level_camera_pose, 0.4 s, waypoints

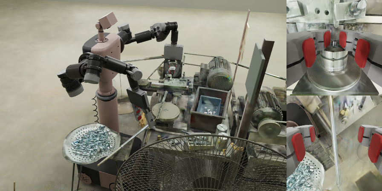R 13 1129 1337, 22 97 1, 65 -14 -75, 106. L 235 1087 1889, 1 100 0, -97 0 22, 27. Camera 1318, 0 56 83, 100 0 0
R503782584522597501565486425106 L559772722501600500403500522027

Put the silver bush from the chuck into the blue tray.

L559772722501600500403500523020
